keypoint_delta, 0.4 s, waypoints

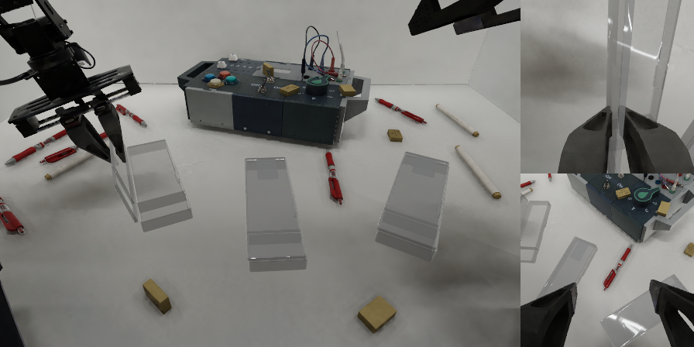R 173 57 317, -41 69 59, 87 9 49, 68. L -209 237 374, 23 97 7, 89 -24 39, 4. Camera 312, 0 59 81, 100 0 0

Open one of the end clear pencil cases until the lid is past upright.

R500500500 L466509489535481522545487526
